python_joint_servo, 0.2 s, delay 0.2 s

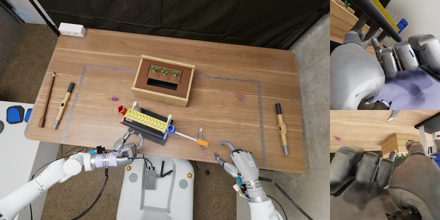R joints -110 -44 22 -123 -20 12 -6, 386 -270 143, 37 52 -77, -92 34 -22, 31, tips -64 -140 231, -60 -179 231, -30 -142 132, -10 -145 128, 10 -152 121. L joints 45 66 58 -94 162 49 21, 429 87 123, 90 -36 26, -38 -92 4, 19, tips -53 158 213, -52 185 215, -24 158 120, -4 160 116, 15 166 107. Camera 337 -46 882, 26 2 -96, 8 -100 0
right.servo_j([-1.926, -0.773, 0.392, -2.151, -0.356, 0.211, -0.110])
right.gripper.move(0.031)
right.move_thumb(-0.064, -0.140, 0.231)
right.move_index(-0.060, -0.179, 0.231)
right.move_middle(-0.030, -0.142, 0.132)
right.move_ring(-0.010, -0.145, 0.128)
right.move_little(0.010, -0.152, 0.121)
left.servo_j([0.787, 1.144, 1.005, -1.644, 2.830, 0.856, 0.365])
left.gripper.move(0.019)
left.move_thumb(-0.053, 0.158, 0.213)
left.move_index(-0.052, 0.185, 0.215)
left.move_middle(-0.024, 0.158, 0.120)
left.move_ring(-0.004, 0.160, 0.116)
left.move_little(0.015, 0.166, 0.107)

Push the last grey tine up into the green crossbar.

right.servo_j([-1.877, -0.847, 0.266, -2.039, -1.052, 0.072, -0.381])
right.gripper.move(0.033)
right.move_index(-0.059, -0.178, 0.231)
right.move_ring(-0.009, -0.145, 0.128)
left.servo_j([0.788, 1.145, 1.004, -1.646, 2.830, 0.856, 0.363])
left.gripper.move(0.021)
left.move_thumb(-0.053, 0.159, 0.213)
